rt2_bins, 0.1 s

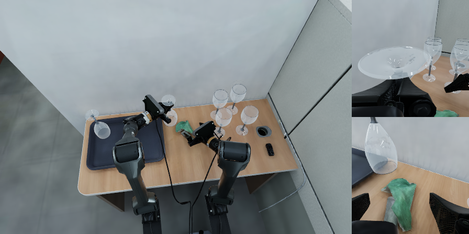R 353 -98 79, 78 46 -43, 51 -86 -1, 99. L 443 9 199, 53 -83 -18, -84 -54 0, 7. Camera -173 26 1047, 54 -4 -84, -11 -99 -3

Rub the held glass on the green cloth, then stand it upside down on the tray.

0 130 129 122 125 133 128 22 128 128 128 128 128 128 255
